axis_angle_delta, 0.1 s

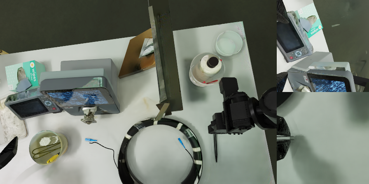R 250 -237 18, -25 0 -97, 0 -100 0, 8. L 263 454 209, 76 -29 -59, -36 -93 0, 92. Camera 284 -1 840, 14 7 -99, 0 -100 -7

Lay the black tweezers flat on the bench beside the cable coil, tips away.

right position: 0.0 0.0 -0.1; gripper: 2.1
